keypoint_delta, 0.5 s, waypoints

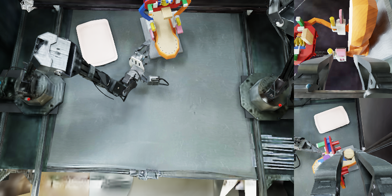R 71 559 605, -70 71 2, 5 1 100, 17. L 13 830 466, 51 -3 86, -2 100 4, 39. Camera 937, 1 96 28, 100 -1 0

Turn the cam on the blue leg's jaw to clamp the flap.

R500500500501500517499500483 L518498528500504499500495499
